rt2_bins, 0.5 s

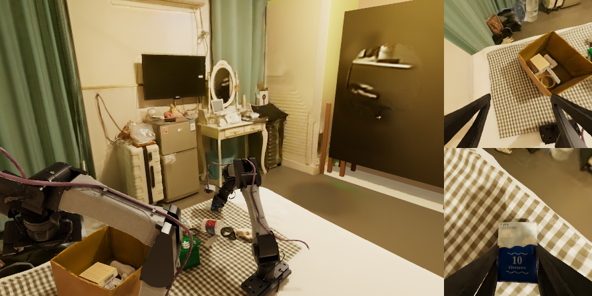R 492 -425 23, 43 35 -83, 62 -79 -1, 46. L 230 340 361, 65 -6 -76, -25 -96 -13, 89. Camera -439 409 772, 68 -66 -32, -69 -72 0

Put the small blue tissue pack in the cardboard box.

0 128 128 126 128 127 128 140 128 128 128 128 128 128 0
